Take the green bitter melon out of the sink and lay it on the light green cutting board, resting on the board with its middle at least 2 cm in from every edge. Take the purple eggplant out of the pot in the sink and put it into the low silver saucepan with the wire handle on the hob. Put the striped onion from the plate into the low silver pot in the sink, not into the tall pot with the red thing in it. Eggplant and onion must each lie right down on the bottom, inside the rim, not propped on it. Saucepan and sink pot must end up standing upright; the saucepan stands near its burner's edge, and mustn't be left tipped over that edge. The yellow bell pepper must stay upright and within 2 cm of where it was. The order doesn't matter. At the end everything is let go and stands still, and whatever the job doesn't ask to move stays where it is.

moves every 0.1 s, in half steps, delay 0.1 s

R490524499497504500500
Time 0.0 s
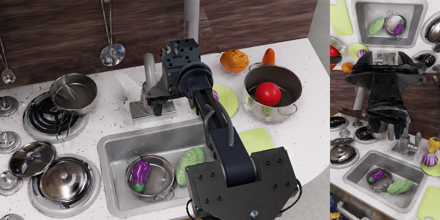C552 R503676390495597522404501473050

R480548497494510500500
R472564497494512500500
R470574493490512499500
R472576492490512499500
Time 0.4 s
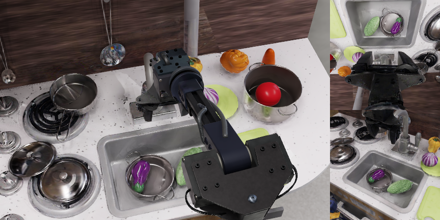C552 R498684391494597522402498480050

R483552492493506499500
R484552490491506497500
R477560495493512499500
R472576492491512497500
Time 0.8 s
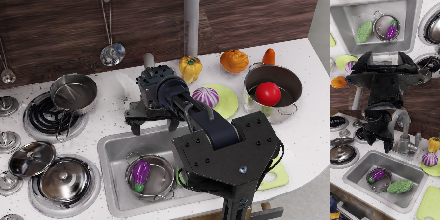C552 R493695391495598519401497487050

R483554492493506499500
R490552493493506499500
R491554497494512500500
R489558494493510499500
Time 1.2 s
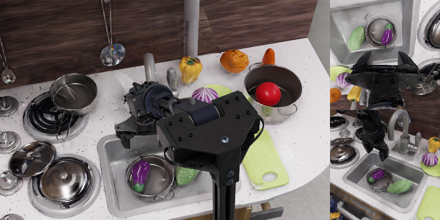C552 R489706391495599517400497492050

R491550494493508499500
R496534493493506499500
R500526497496506499500
R500524500
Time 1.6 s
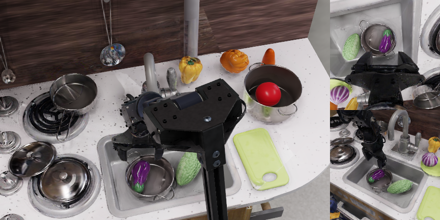C552 R488713390497599513400497495050

R500524500497504500500
R500520500497506500500
R500518500
R501518499
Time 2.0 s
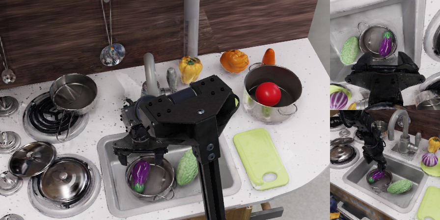C552 R488717390497599512400498497050

R500518500497506500500
R501514499497506500500
R501508499
hold
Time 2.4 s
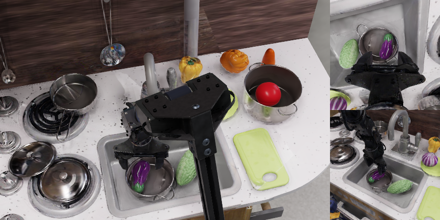C552 R489719390498599511400498497050

hold
R501504499
R501504499
hold
hold
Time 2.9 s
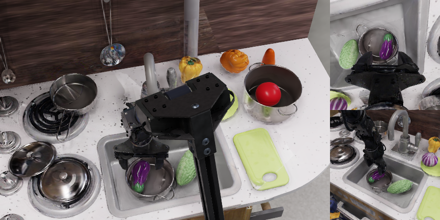C552 R489719390498599511400498498050

hold
R501506501499506504500
R501512501499510510500
R506512500497508509500
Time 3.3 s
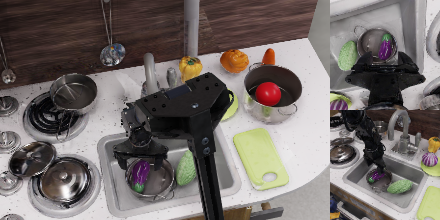C552 R487720390494599511400494502050

R509512503497510509500
R509512503497512511500
R509510503497510509500
R510512501496510507500
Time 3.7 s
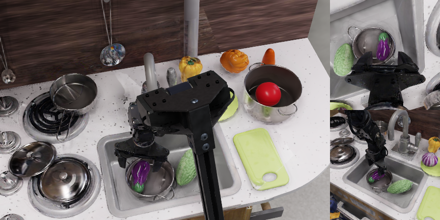C552 R488722391488599511401487509050

R508514500496512510500
R510514501497510509500
R510514501497508506500
R507514499496508507500
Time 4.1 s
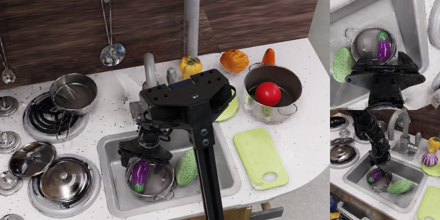C552 R488724392482598510403480516050

R507514499497508506500
R507514499
R504514499
R503514497
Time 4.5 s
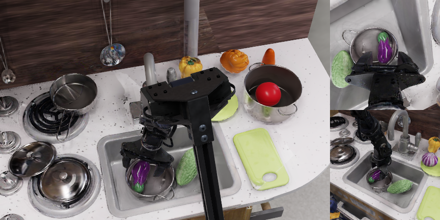C552 R488727392479597510404478520050

R503512497
R501508499
R501508499
R500508500
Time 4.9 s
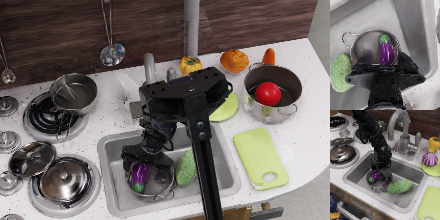C552 R488729392480597509404478520050

R504506499500498500488
R507504499500500500488
R507506499500500500493
R510508498
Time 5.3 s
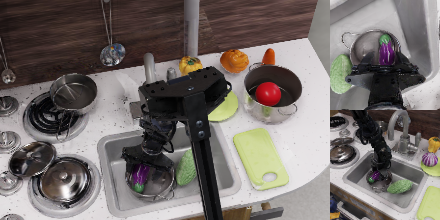C552 R488729392479597510404478519039

R508512497
R506514497
R504516496
R504518496
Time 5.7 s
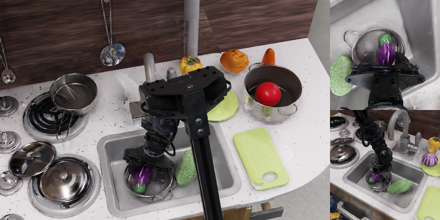C552 R489732392479597510404478519039

R503512497
R503510500
R503514500
R503516497
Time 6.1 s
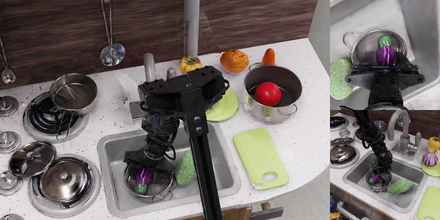C552 R489733392478597511405477519039

R500500500500500500500
R500500500
R501504499
R503504500
R503504500500500500494
R503504497500500500494
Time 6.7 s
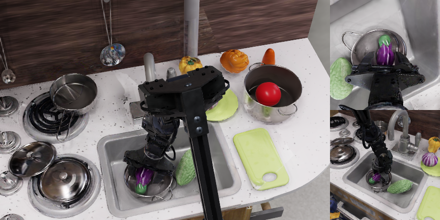C552 R489733392478597511405476519036

R503504497499500499488
R501504499499500499488
R500502500500498500488
R503502497500500500488
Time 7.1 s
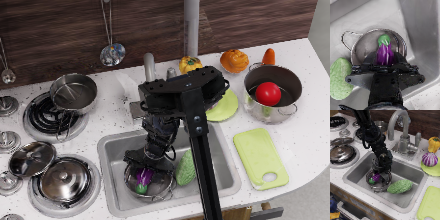C552 R489733392478597511405476520032

R501502499500500500494
R500502500499498499494
R501486496500500500494
R504470493500500500504
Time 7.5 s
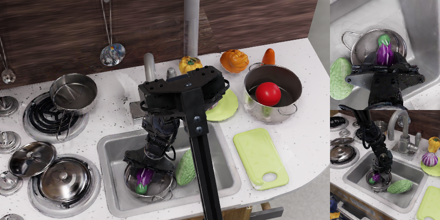C552 R489733392478597511405476520031

R503448491
R503434489
R500434494
R500442494
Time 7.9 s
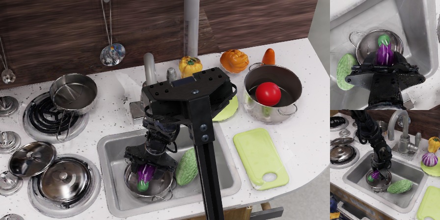C552 R490724391479597511405478520032

R501464496
R501480499
R501490499
R501492496
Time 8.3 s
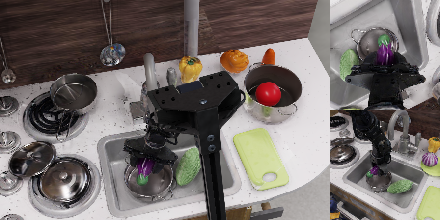C552 R490721390479597512405477520032

R501492496
R501492496
R500494497
R500496500
hold
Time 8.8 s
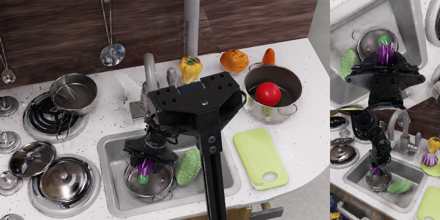C552 R490720390479597512405477519032

hold
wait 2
R491476497500498500500
R483452495500494500500
R459426505506490500500
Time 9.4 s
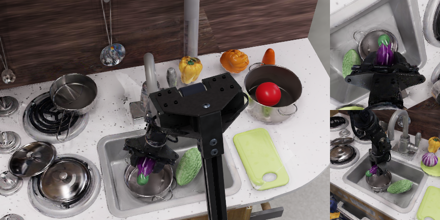C552 R490716389479597510405478520032

R439412511506486500500
R427428521507484501500
R425448531509486503500
R428464528504488501500
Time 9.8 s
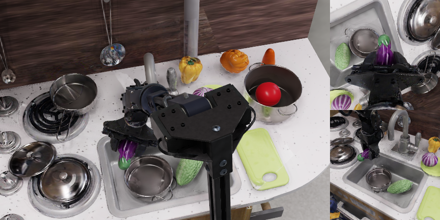C552 R479703390479597510403478512032

R451478519503492500500
R458488529501492499500
R451490544501490499500
R441488557503490500500
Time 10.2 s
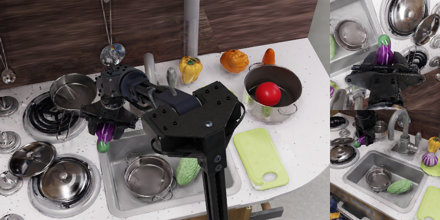C552 R470698397479597510403478507032

R461496534500492500500
R471500541501492501500
R470502557500492500500
R464504571503492500500
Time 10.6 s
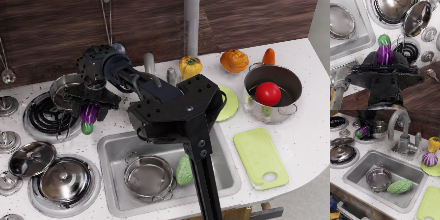C552 R462697406478597509403478503032

R476508547503494500500
R479508547501494499500
R477504561501492499500
R470506574503490500500
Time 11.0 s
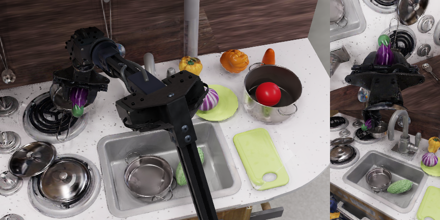C552 R457696416478597509402478498032

R482510544500494500500
R488526538501496499500
R485534538501494499500
R486532531
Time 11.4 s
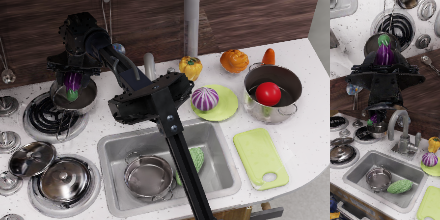C552 R454699425479597510402479494032

R496536516
R499534507
R497532506
R497528506
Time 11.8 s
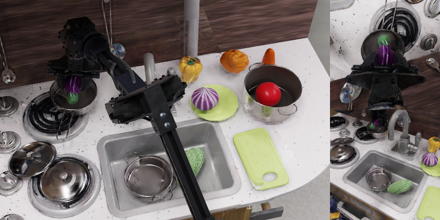C552 R454705426480598508402480494032

R496522507
R497520506
R497518506
R497520506
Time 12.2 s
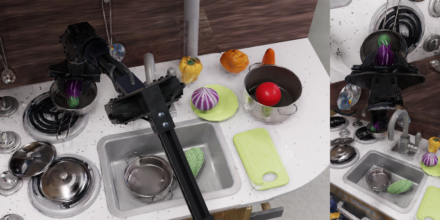C552 R454708426480598508402480494032

R497520506
R496518504
R496512504
R496506504
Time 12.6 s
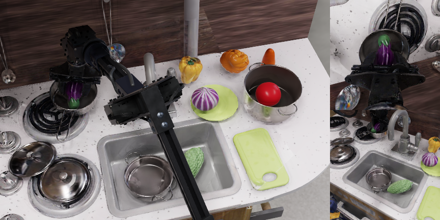C552 R454710427480598509402480493032

R496504504
R496504504
R496504504
R496504504
R497504503
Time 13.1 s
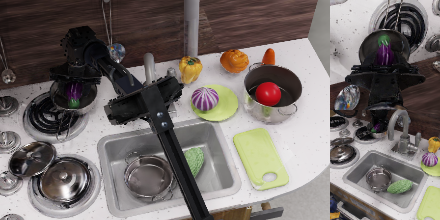C552 R454710427480597509402480493032

hold
hold
hold
hold
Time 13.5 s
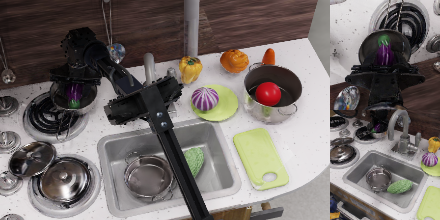C552 R454711427480597509402480493032

R500502500500500500514
R500502500500500500510
R500500500500500500506
hold
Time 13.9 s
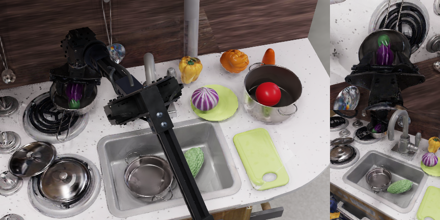C552 R454711427480597509402480493042

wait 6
R500476494
R498454490
R501438476
R507424462500502500500
R521448442497506497500
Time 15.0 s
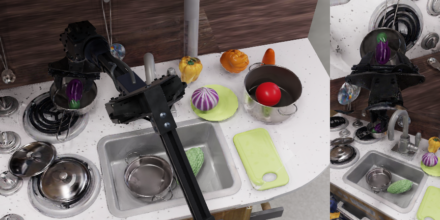C552 R454702425478597511402479493042

R529474430496510496500
R529488428496510496500
R529488430497510494500
R532488430499510496500
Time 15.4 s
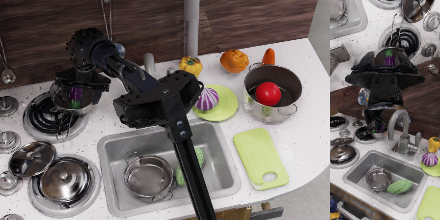C552 R461700411483598507402482502042

R532490430499508496500
R518492456
R525494460500506497500
R539498451499510496500
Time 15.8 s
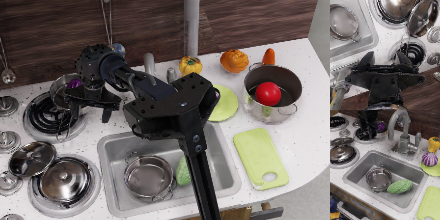C552 R466700402485599507402484508042

R550500440497510494500
R529496464500506497500
R536498471499506499508
R555502470499510496508
